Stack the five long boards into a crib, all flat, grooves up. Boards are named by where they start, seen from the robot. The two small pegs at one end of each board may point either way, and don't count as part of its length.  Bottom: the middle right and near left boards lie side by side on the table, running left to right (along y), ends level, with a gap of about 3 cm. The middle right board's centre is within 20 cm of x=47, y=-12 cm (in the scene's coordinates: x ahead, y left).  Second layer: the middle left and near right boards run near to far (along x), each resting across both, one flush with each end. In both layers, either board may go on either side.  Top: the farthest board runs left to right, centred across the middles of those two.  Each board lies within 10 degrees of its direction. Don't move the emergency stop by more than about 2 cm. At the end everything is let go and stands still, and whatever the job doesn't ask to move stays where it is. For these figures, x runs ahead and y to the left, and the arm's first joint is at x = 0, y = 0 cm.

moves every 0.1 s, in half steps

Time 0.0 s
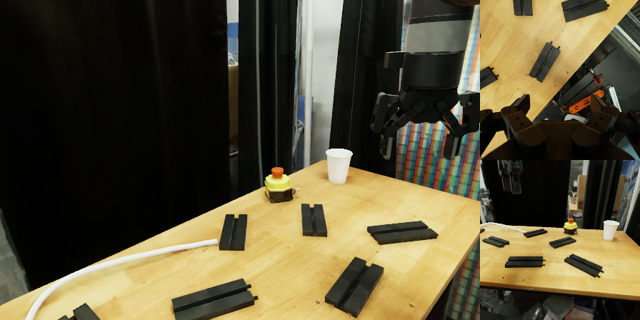C521 R568548366499600499599500484085

R494514503500506500500
R490528507500510500500
R476568512500524500500
R466596519500534500500
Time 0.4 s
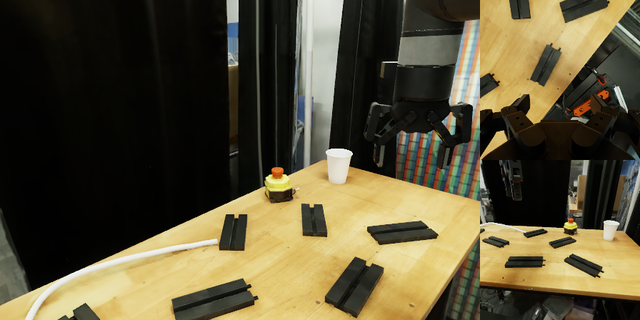C521 R566553368499600500598501478085

R454630522499546499500
R454640525499548499500
R456652521499546499500
R462652518499542499500
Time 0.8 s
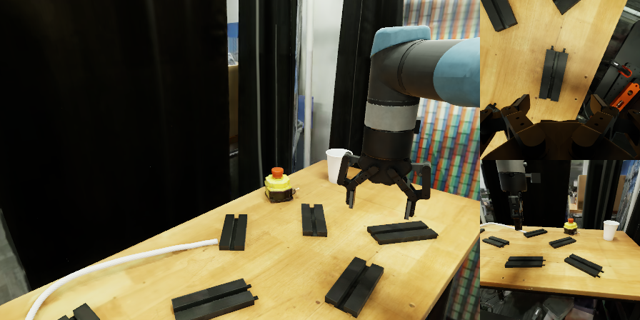C521 R557580373500600500585500448085

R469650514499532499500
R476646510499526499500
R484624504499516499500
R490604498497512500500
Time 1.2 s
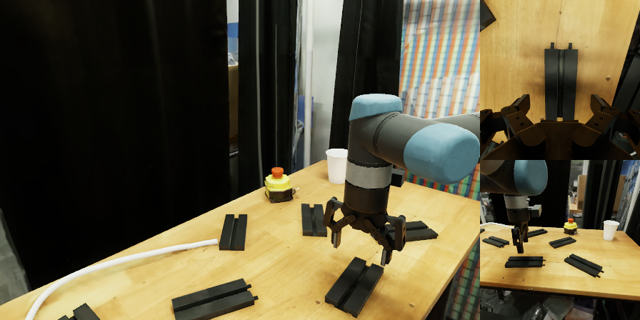C521 R553604376500600500576500436085

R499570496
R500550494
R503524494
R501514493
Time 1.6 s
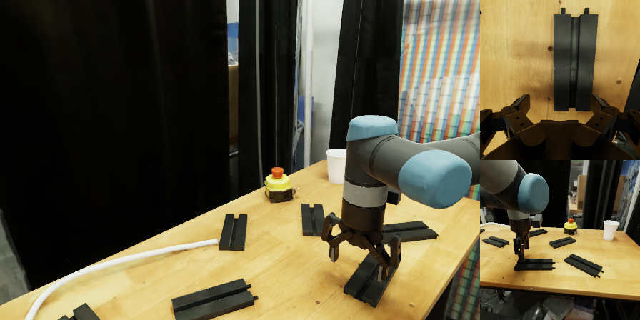C521 R552611376500600500575500434085

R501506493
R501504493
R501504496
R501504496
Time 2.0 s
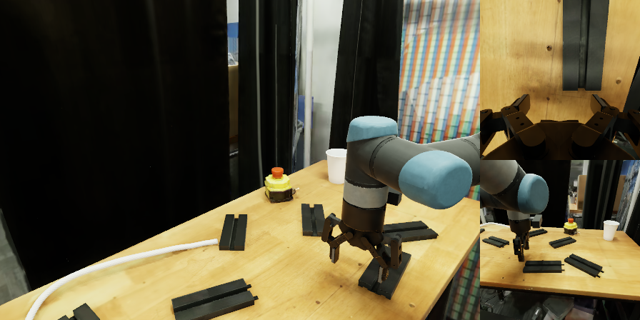C521 R553611376500600500575500434085

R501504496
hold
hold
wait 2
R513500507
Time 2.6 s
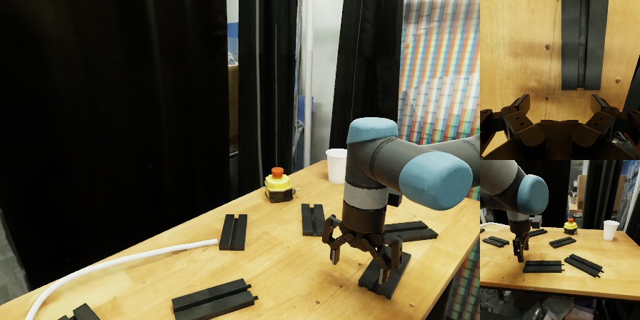C521 R553612375500600499575500434085

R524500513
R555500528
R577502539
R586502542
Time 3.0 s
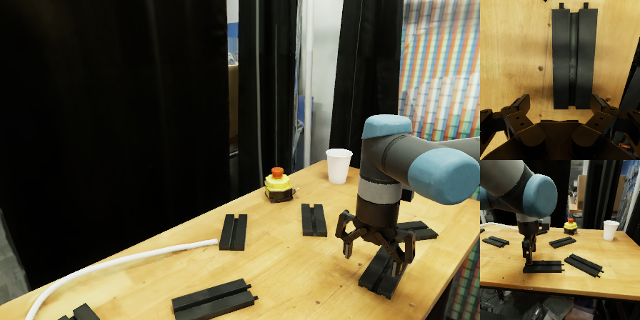C521 R563612381500600499575500434085

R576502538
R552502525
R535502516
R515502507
